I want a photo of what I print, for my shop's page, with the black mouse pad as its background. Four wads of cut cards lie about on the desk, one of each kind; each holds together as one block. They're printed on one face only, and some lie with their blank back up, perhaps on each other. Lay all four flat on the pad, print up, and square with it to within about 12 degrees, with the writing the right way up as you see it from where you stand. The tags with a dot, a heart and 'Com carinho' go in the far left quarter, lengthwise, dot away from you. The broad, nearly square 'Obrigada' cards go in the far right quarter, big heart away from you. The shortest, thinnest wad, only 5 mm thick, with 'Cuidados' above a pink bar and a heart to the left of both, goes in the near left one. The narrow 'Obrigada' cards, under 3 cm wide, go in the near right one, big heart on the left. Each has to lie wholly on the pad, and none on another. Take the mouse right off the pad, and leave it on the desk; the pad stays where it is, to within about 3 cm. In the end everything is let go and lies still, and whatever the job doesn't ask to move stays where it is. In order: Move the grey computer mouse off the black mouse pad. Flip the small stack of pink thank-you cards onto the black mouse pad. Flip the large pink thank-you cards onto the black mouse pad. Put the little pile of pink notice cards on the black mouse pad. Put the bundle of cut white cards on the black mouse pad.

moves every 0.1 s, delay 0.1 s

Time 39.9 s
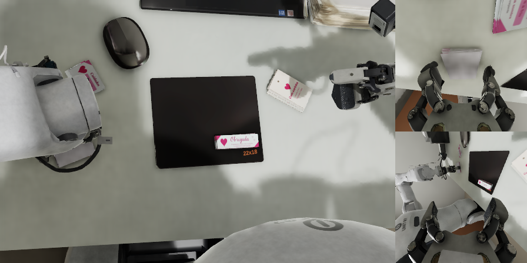C574 R592667299413550497550587501114e679621232 L488719281500600501593500536095e440595259

L500501500499500500460e503497504
L500501500499500500460e503497504
L499500501500500500460
L499500500501500500460
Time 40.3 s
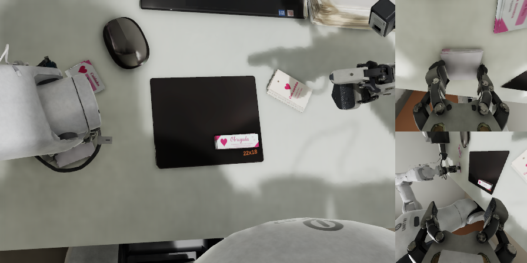C574 R592667299413550497550587501114e679621232 L488719280500600500593500536068e440594260

L500500500500500500460
hold
hold
hold
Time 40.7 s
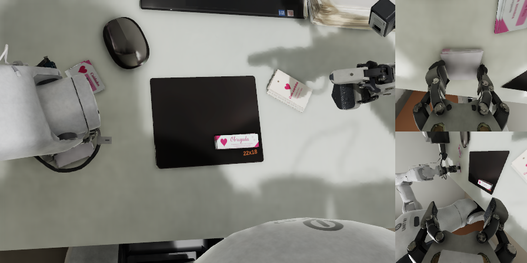C574 R592667299413550497550587501114e679621232 L488719280500600500593500536068e440594259

hold
R495500500496502502500 L500495500
R489500500493504505500 L500490500
R474500499484507511500 L504478501500502497490
R463500498476510516500 L509469502500504494490
